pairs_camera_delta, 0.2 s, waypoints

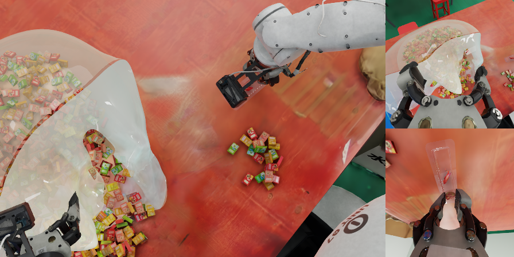R 153 -124 1222, -6 23 97, -56 -81 15, 22. L -267 141 901, -33 -63 70, 92 -39 8, 120. Camera 1203, 0 -20 -98

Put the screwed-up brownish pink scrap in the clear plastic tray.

R: position x=+1 y=+2 z=+3 rotation rx=+0.0 ry=+0.2 rz=-0.2 grip=-22
